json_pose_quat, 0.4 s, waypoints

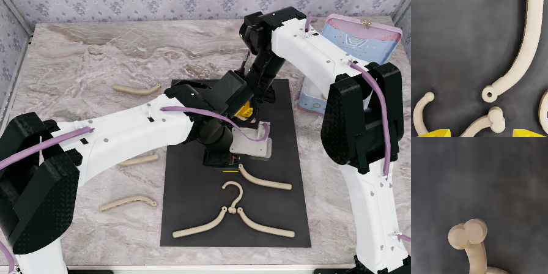R 386 -68 61, -25 36 -90, -17 -93 -32, 8. L 266 -52 73, 2 -40 -92, -99 13 -7, 31. Camera 1 -1 704, 44 2 -90, 0 -100 -2
{"right": {"position": [0.386, -0.068, 0.061], "rotation": [0.176, -0.972, 0.063, 0.141], "gripper": 0.008}, "left": {"position": [0.266, -0.052, 0.073], "rotation": [0.126, 0.639, -0.742, 0.158], "gripper": 0.031}}

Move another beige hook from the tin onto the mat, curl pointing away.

{"right": {"position": [0.383, -0.064, 0.069], "rotation": [0.209, -0.952, -0.202, 0.094], "gripper": 0.000}, "left": {"position": [0.275, 0.010, 0.078], "rotation": [0.129, 0.631, -0.748, 0.162], "gripper": 0.032}}
